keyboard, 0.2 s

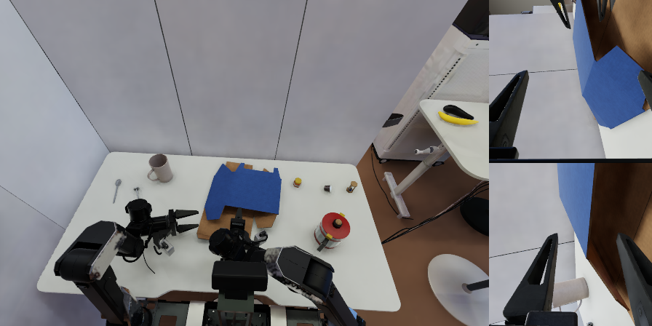R 2 779 372, 10 28 96, -5 96 -27, 51. L -153 749 337, 96 12 23, -12 99 -3, 96. Camera 853, 2 78 62, 100 -3 0

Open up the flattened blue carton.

R> d3 w10 i8 l1 x1
